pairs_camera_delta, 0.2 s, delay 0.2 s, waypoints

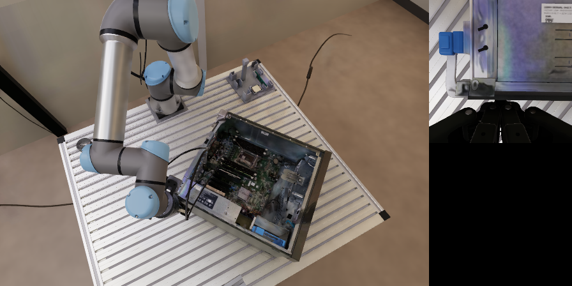R -132 220 869, 12 23 96, 89 40 -21, 0. Camera 997, 0 -46 -89

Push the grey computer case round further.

position x=+8 y=-44 z=+23 rotation rx=+0.3 ry=+1.2 rz=+1.7
